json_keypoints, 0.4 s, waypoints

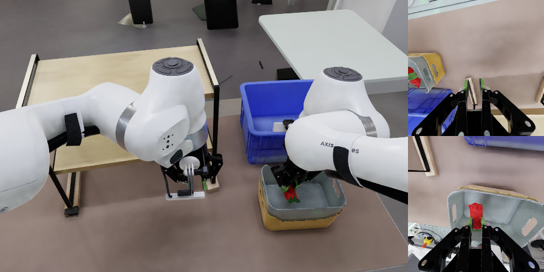R 364 -300 110, 1 10 -99, 9 -99 -10, 22. L 383 -66 155, -2 -9 -100, 10 99 -10, 32. Camera -69 -11 806, 68 -11 -73, -16 -99 0
{"right": {"points": [362.7, -312.6, 229.4, 362.4, -279.5, 112.2, 366.2, -320.9, 107.9]}, "left": {"points": [384.7, -54.5, 274.5, 385.3, -40.3, 152.6, 380.3, -91.6, 157.6]}}

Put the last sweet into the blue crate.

{"right": {"points": [394.6, -333.8, 272.2, 395.1, -312.7, 153.6, 400.5, -332.2, 151.9]}, "left": {"points": [383.1, -86.3, 273.7, 383.5, -71.2, 151.8, 378.5, -122.7, 156.5]}}
